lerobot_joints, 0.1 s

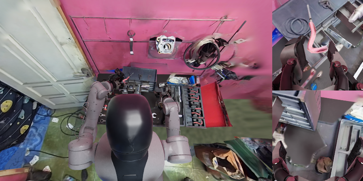R joints -88 -79 93 -126 -76 -3 64, 462 -248 189, 81 11 -57, 14 -99 0, 121. L joints 57 -80 -75 -105 53 -23 -73, 508 44 268, 53 -63 -57, -76 -65 1, 38. Camera -20 -27 1283, 41 -2 -91, -3 -100 0
{"right_j1.pos": -87.9, "right_j2.pos": -78.8, "right_j3.pos": 92.8, "right_j4.pos": -126.1, "right_j5.pos": -76.4, "right_j6.pos": -2.8, "right_j7.pos": 63.8, "right_grip.pos": 100, "left_j1.pos": 57.1, "left_j2.pos": -80.3, "left_j3.pos": -75.3, "left_j4.pos": -105.3, "left_j5.pos": 52.8, "left_j6.pos": -23.3, "left_j7.pos": -72.5, "left_grip.pos": 31}

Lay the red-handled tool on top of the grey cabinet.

{"right_j1.pos": -87.9, "right_j2.pos": -78.8, "right_j3.pos": 92.8, "right_j4.pos": -126.1, "right_j5.pos": -76.4, "right_j6.pos": -2.8, "right_j7.pos": 63.8, "right_grip.pos": 100, "left_j1.pos": 50.7, "left_j2.pos": -77.8, "left_j3.pos": -73.7, "left_j4.pos": -95.2, "left_j5.pos": 48.1, "left_j6.pos": -29.2, "left_j7.pos": -68.1, "left_grip.pos": 0}
